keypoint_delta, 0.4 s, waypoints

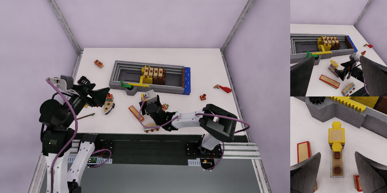R -1 854 421, -38 36 85, 91 -2 41, 65. L -197 540 342, 47 -4 88, 82 -36 -45, 87. Camera 935, -1 88 48, 100 2 0

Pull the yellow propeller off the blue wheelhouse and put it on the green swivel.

R483538529503500501495501497 L500500500
